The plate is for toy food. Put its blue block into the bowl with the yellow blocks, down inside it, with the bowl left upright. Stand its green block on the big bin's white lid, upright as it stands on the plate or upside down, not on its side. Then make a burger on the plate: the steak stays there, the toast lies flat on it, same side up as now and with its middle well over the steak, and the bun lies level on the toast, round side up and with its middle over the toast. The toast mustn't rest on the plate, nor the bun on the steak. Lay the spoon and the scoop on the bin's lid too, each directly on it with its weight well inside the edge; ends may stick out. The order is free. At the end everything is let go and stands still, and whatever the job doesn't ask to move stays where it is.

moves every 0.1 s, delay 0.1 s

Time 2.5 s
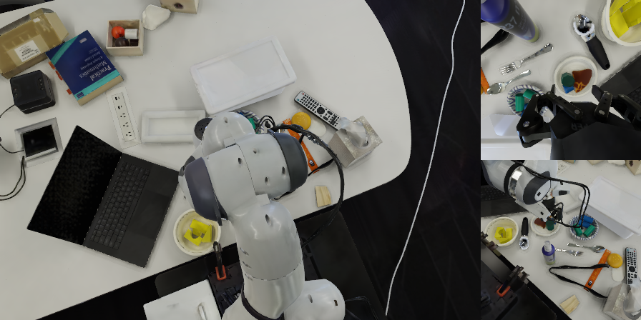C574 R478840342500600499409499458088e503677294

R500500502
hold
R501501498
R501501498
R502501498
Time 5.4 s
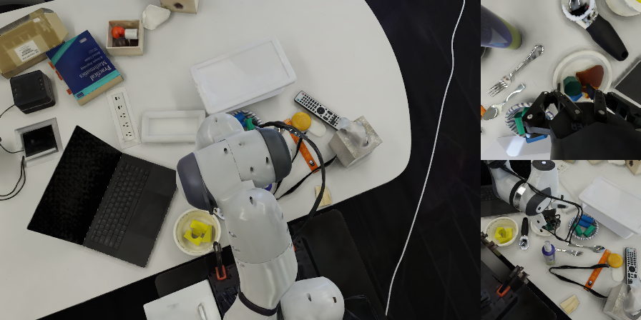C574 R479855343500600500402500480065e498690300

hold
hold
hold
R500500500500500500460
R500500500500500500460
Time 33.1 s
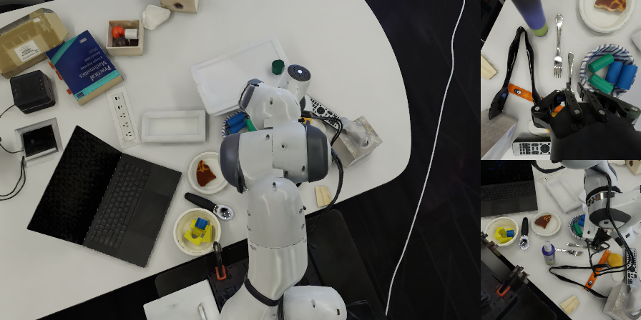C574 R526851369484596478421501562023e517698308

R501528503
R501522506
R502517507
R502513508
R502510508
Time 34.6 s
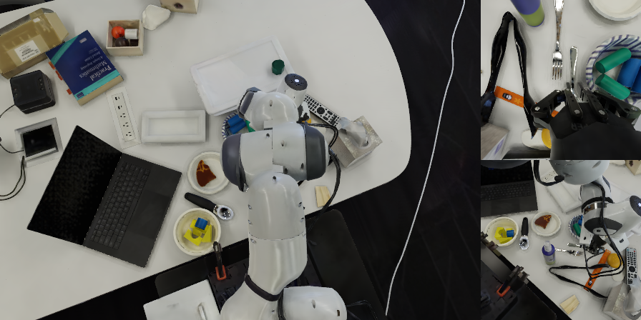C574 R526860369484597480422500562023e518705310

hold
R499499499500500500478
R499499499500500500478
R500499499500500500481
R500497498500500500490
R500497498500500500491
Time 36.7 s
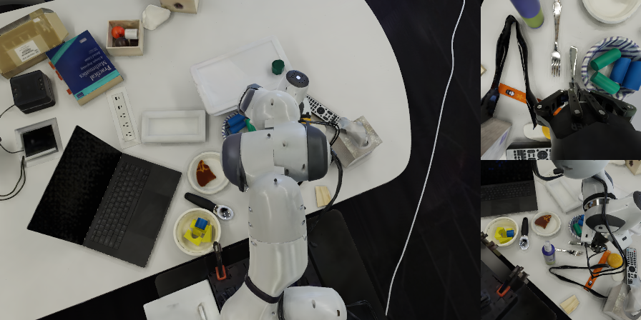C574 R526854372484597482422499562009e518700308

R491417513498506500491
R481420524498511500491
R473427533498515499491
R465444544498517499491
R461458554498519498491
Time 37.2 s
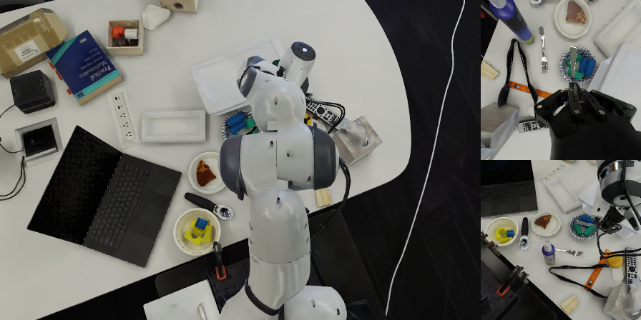C574 R520825382477596487430493571009e517686302

R458474564498520499491
R456485571498521499491
R454497577499520499491
R453507581499519499491
R457525574499516499491
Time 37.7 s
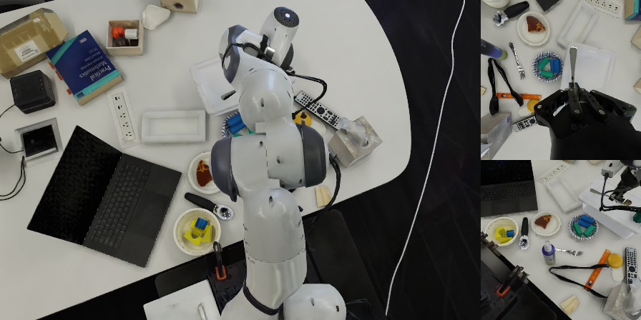C574 R504810405473596495449490585009e513689303

R461539565499513499491
R473550546498508499491
R483554530498505499491
R490547518498503499491
R494537512
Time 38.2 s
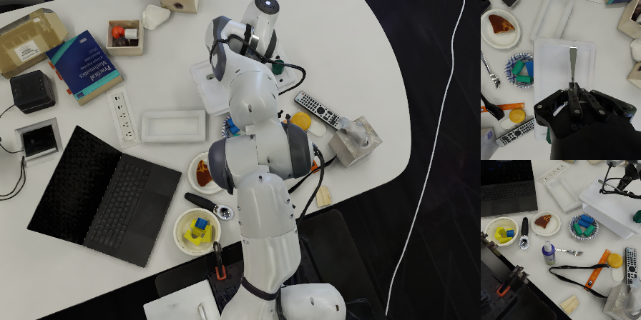C574 R493820421473596499460490591009e511710311

R495523509
R494513507
R493508504
R493506502
R494504504
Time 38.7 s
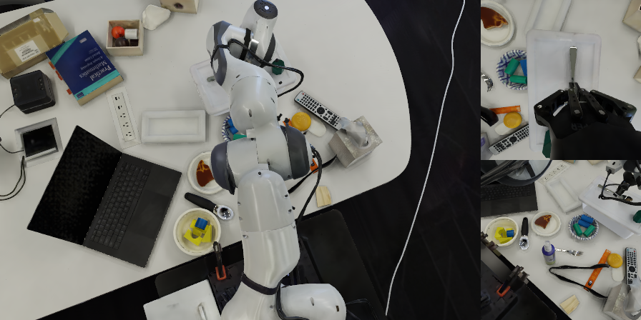C574 R493827423473596498461491592009e511719312

R495500507
R497496509
R498494507
R500496504
R501497502
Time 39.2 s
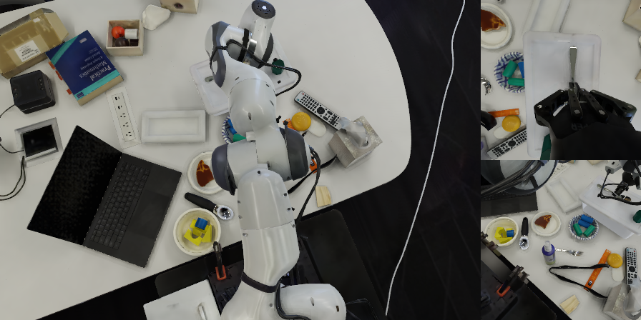C574 R491828424472596498462491592009e511722312

R502498500
R502499499
R502500498
R502500498
R502500498
R501500498
R501500498
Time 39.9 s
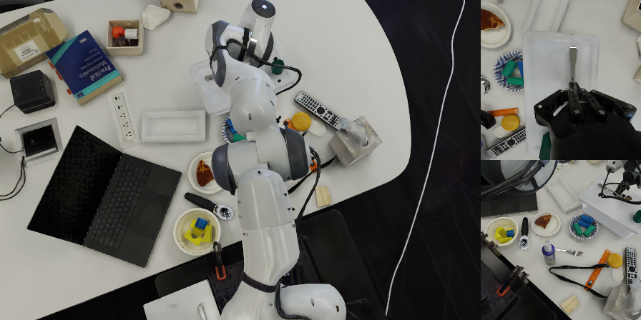C574 R492828424472596498461491592009e512723312

hold
hold
hold
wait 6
R500498500500500500520
R500498500500500500520
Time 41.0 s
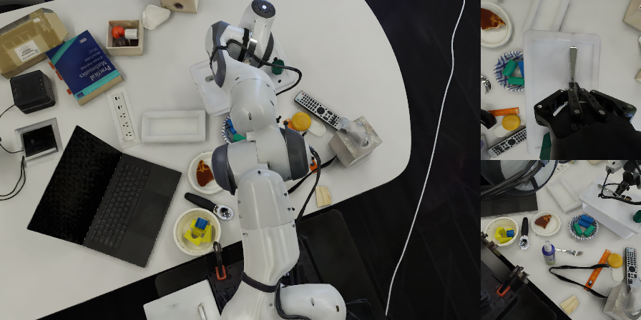C574 R492828424473596498461491592010e512723312

R500498500500500500519
R500499499500500500510
hold
hold
hold
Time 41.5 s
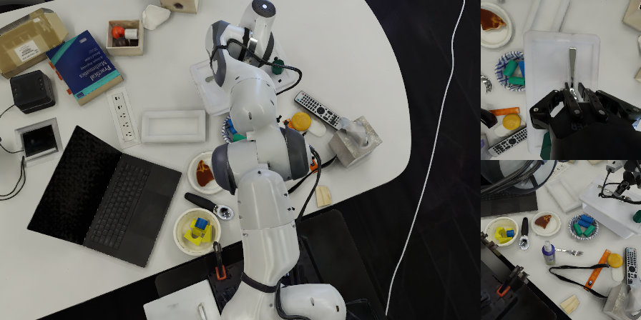C574 R492827424473596498461491592029e512722312

hold
hold
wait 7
R503490501500500500534
R506480500500499500534
R519467489500497499531
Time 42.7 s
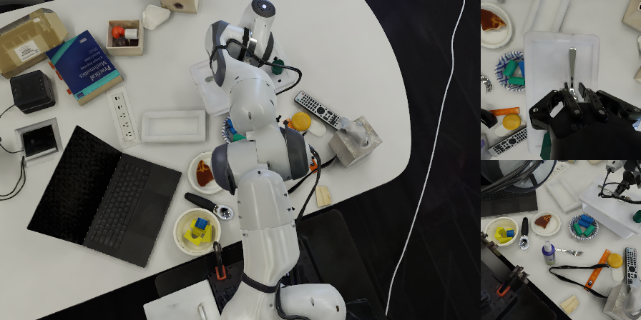C574 R492827424473596498461491592036e512720312

R532458477499494499522
R547464455499488498513
R556473438499484497505
R559485423498479497500
R559493415498477497500
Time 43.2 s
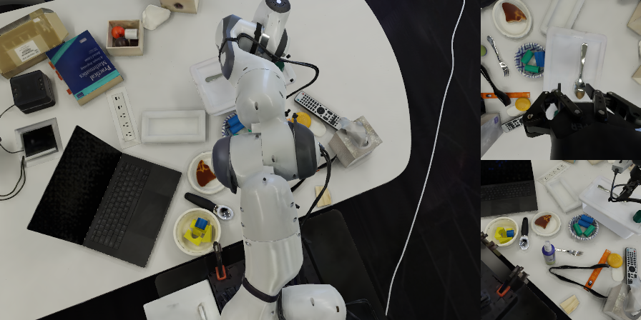C574 R506816416477597496451492587063e514703309

R557497413498474497500
R556498414498473498500
R555499417498472498500
R556499420498471498500
R556501423497470499500
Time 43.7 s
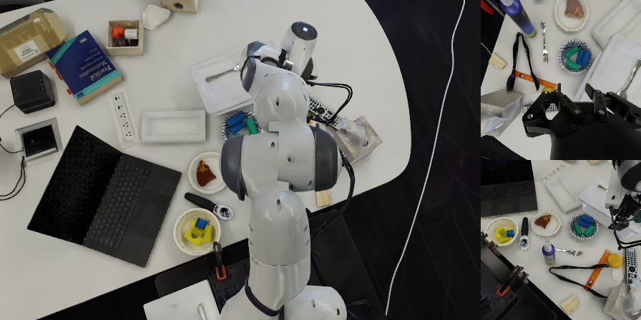C574 R528817386484598485425498566063e519683300

R555502425497470499500
R555506428497471500500
R554509430497471501500
R553514431497472501500
R553518433497472501500
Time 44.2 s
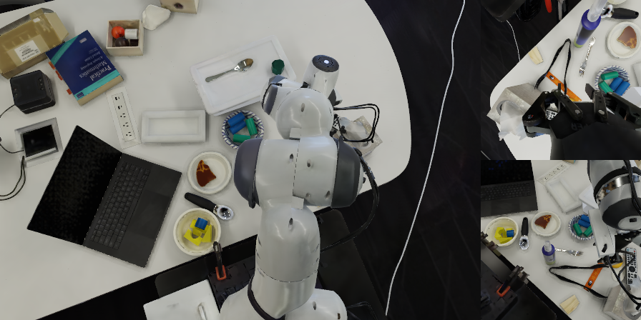C574 R548822356493596474406502533063e525674294

R551525436497474502500
R548531438496476502500
R542540446497479502500
R537549454497481502500
R527549470498486501500
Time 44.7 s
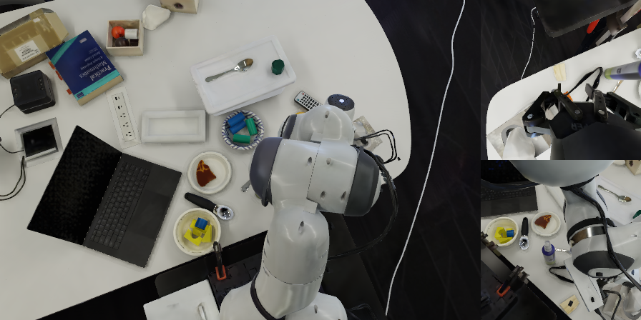C574 R564833329500594467400501502063e532674293

R520547483499490500500
R513533497500494500500
R509521507501497500500
R508511512
R509506515
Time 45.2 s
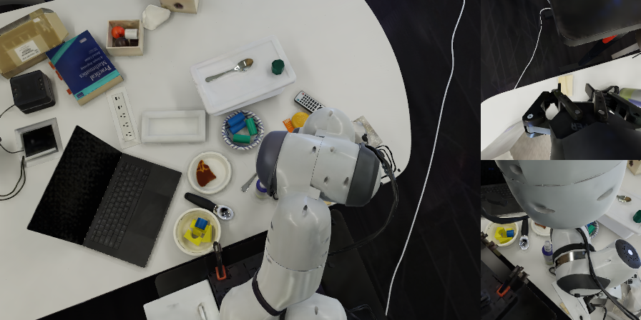C574 R568845318503593464400500492063e535681298

R509505515
R509505515
R508505512
R506505507
R504505503
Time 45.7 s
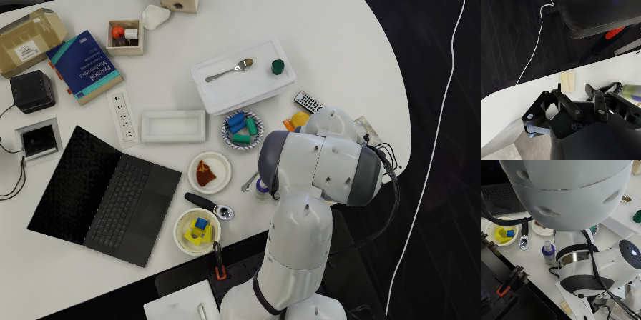C574 R570845322504594466400501491063e536681298

R501503500
hold
R498499499
R498498499
R499497499
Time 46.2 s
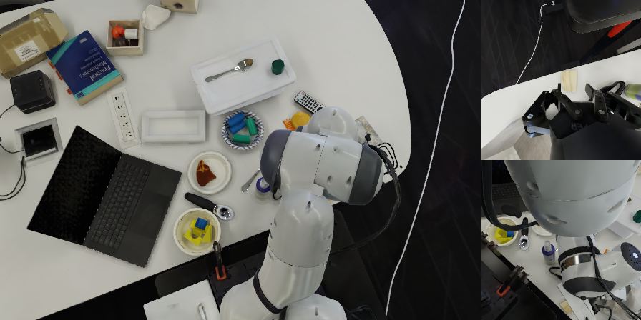C574 R571847322503594466400500491063e537683299

R499497499
R499497499
R499497499
R499497499
R500497500
R500497500
R500497500
R500498500
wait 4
R501508495
R502517492
R502527488500501500500
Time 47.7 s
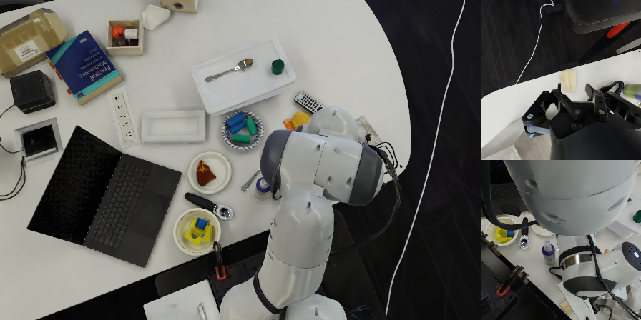C574 R570846322503594466400500491063e537683299

R504536486500502500500
R505539488
R504538491
R503531497
R502525502503501500500
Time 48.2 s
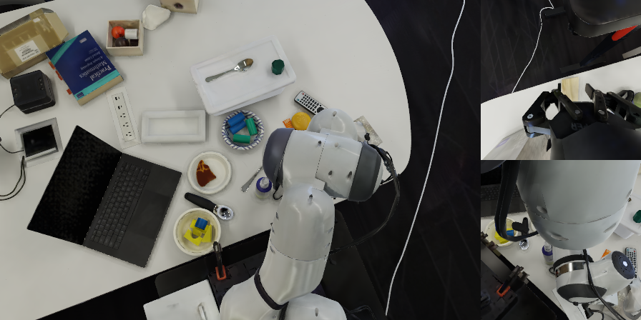C574 R571854316503593463400500492063e538688302

R501518505503501500500
R501514506503501501500
R501512506503502501500
R501512506503502501500
R500512505502502501500
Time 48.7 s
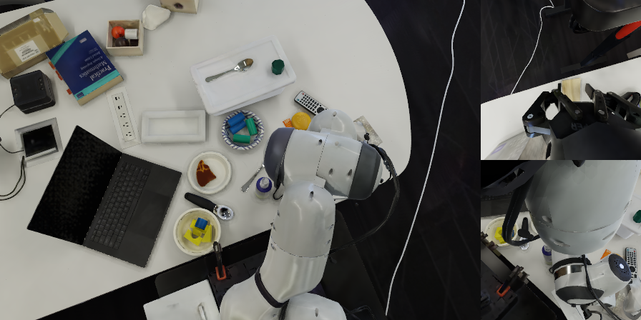C574 R572857316504593464400500492063e539691303

R500512505
R500511504
R500508503
R500505501
hold
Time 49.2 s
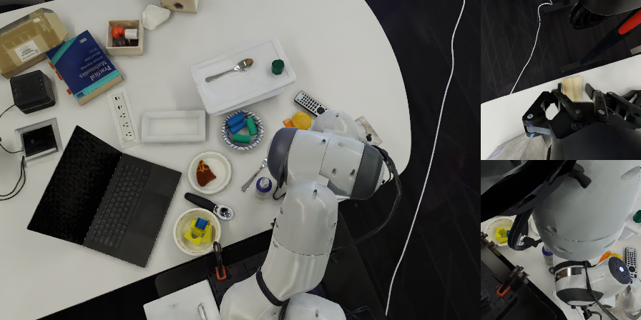C574 R572859317502594465400500493063e540693303

hold
R500498500
R500498500
R500498500
R500498499
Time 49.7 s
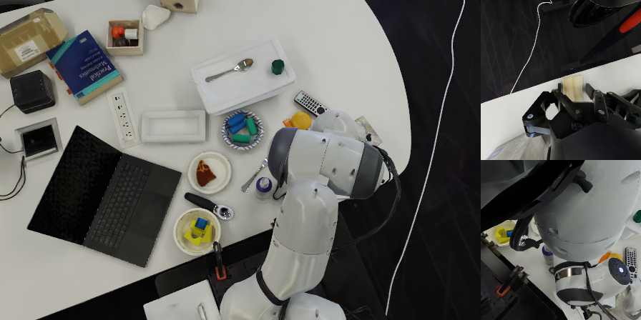C574 R572860317502594465400500493063e541693304

R500498499
R500498499
R500498499
R500498499
R500498499
R500498499
R500498499
R500498499
R500498499
R500498499
R500498499500500500460
R500498499500500500460
R500498499500500500460
R499498498500500500460
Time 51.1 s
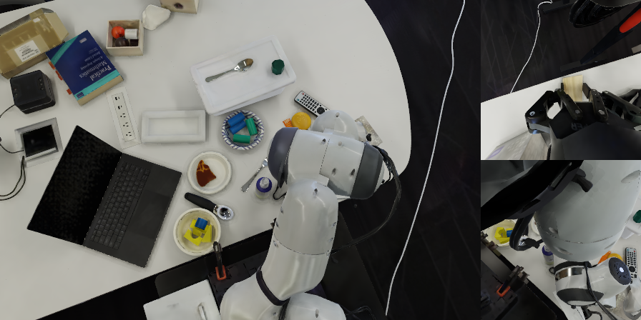C574 R572860317502594466400500493048e541693304

R499499498500500500460
R500499499500500500460
R500500500500500500460
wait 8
R500490503
R500479505
R498456505
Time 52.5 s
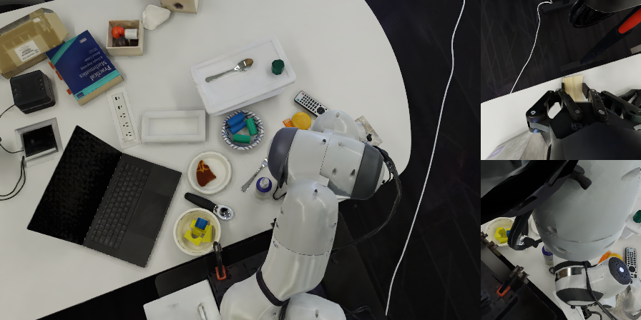C574 R572859317502594466400500493047e540691303

R495437502499502500490
R487418500499505500490
R480407499498507500490
R467405499498509500490
R457407499498511499490
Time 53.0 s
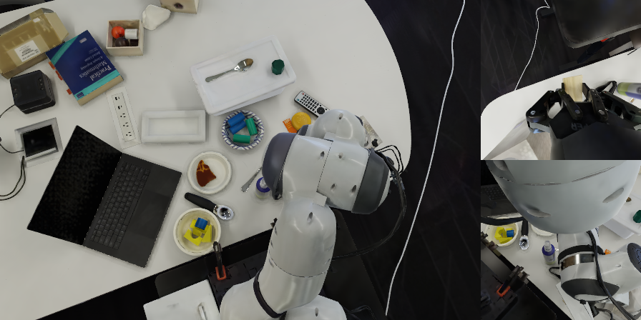C574 R570837321499594466400498498047e536675293

R444417500498512499490
R435426501498513498490
R427441503498514498490
R421453505498514498490
R415468508498515498490
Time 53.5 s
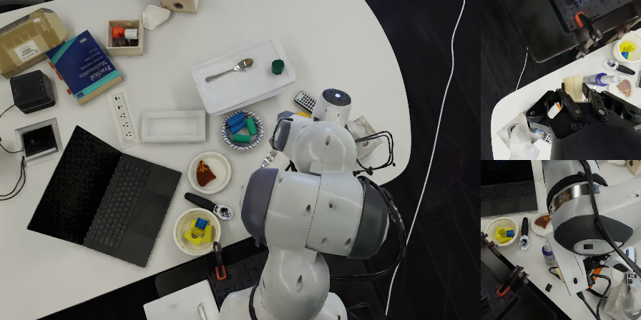C574 R547808324493593465401497512047e527657273

R412479510498516499490
R411490511498516499490
R411497512498517499490
R413505513497517498490
R414512517498517498490
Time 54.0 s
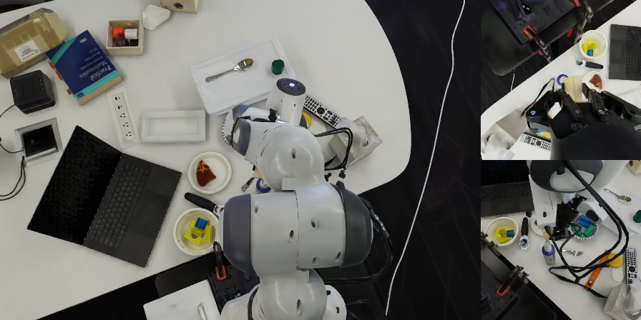C574 R513802327485593466405495530047e520654268

R417525521498516498490
R418538523498516498490
R426557522498515498490
R432570522498514498490
R444584520498514498490
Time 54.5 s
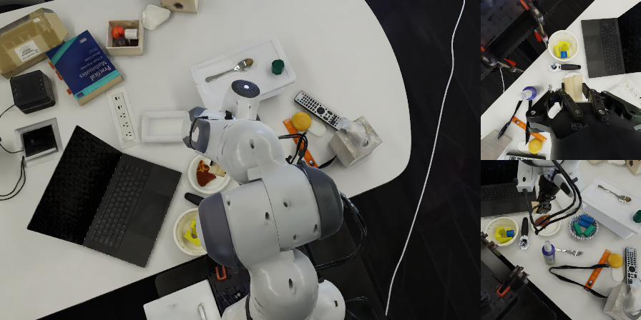C574 R482809331478592469411494546047e511659275

R454593518498513498490
R467595516498512499490
R477593514498510499490
R484579513498508499490
R489566512499505500490
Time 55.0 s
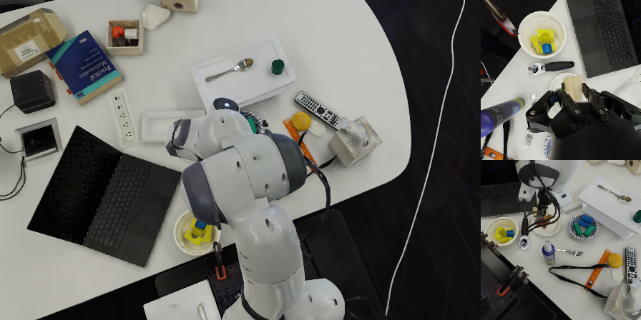C574 R469837333476592471417496556047e502677293

R491550511499503501490
R492538510
R492526509
R493517508
R493512507
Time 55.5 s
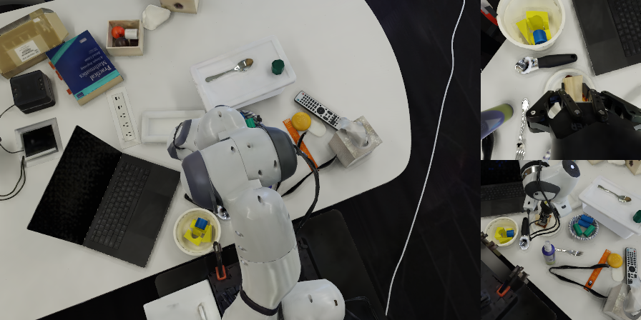C574 R468851335475592470419497558047e500689301

R493510505
R494509504
R494510503
R496509503
R497508502
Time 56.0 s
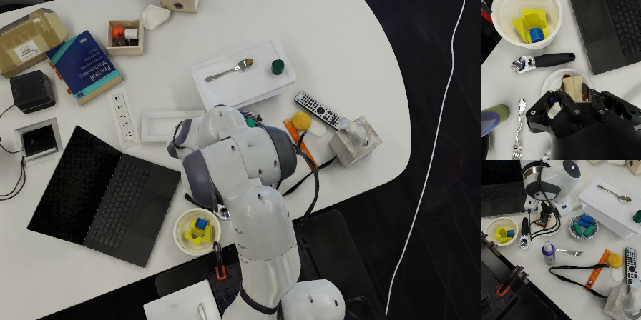C574 R467853336475592470419497559047e500691301

R499505501
hold
hold
R500497500
R500497500
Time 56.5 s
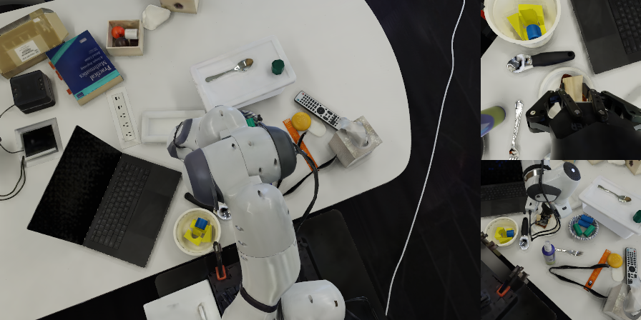C574 R466855337474592470419496559047e501693303

R500497499
R500498499
R500498499
R501498499
R501498499
R501498499
R501498499
R501498499
R501498499
R501498499
R501498499
R501498498
R501499498
R501499498
R501500498
hold
R500500499500500499516
R500500500500500499516
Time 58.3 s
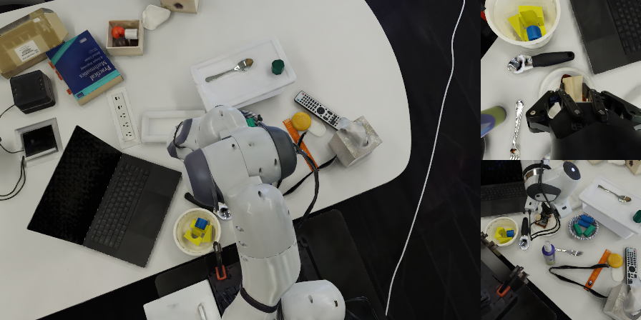C574 R466854336474592470420496559047e501692302

R500500500500500499516
R500500500500500500509
hold
hold
hold
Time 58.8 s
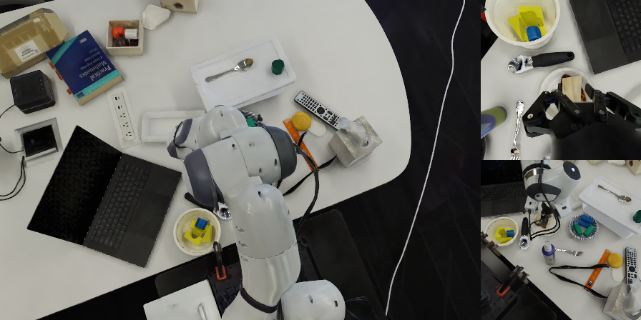C574 R466854336474592470420496560062e501691302

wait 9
R503491503
R505482506
R510470506498506497500
R514460504496512495500
R515459496492523490500
R514463488489532486500
R512471479488538483500
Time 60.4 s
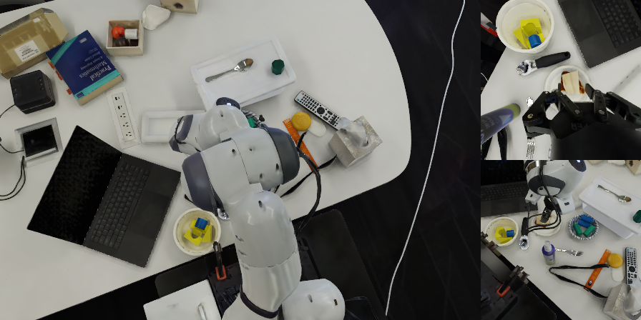C574 R470844339475592471430504571062e500685298

R510479475487541482500
R508486472488542482500
R508490472488543482500
R508493472489543482500
R508495472489544482500
